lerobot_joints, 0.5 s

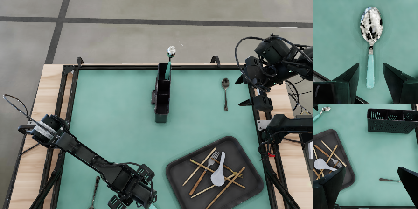R joints -39 60 79 -83 -20 -33, 78 -266 296, -1 53 -85, 100 0 -2, 80. L joints -31 118 86 -49 2 -170, -227 104 61, -10 -13 -99, 74 -67 1, 34. Camera -298 21 1016, 42 0 -91, 0 -100 -1
{"right_j1.pos": -38.8, "right_j2.pos": 60.3, "right_j3.pos": 79.2, "right_j4.pos": -82.8, "right_j5.pos": -20.4, "right_j6.pos": -33.3, "right_grip.pos": 100, "left_j1.pos": -31.2, "left_j2.pos": 118.1, "left_j3.pos": 86.5, "left_j4.pos": -49.1, "left_j5.pos": 1.6, "left_j6.pos": -169.7, "left_grip.pos": 43}

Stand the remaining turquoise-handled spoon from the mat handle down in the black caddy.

{"right_j1.pos": -38.8, "right_j2.pos": 60.3, "right_j3.pos": 79.2, "right_j4.pos": -82.8, "right_j5.pos": -20.4, "right_j6.pos": -33.3, "right_grip.pos": 100, "left_j1.pos": -30.9, "left_j2.pos": 120.1, "left_j3.pos": 85.4, "left_j4.pos": -46.0, "left_j5.pos": 1.9, "left_j6.pos": -169.9, "left_grip.pos": 44}
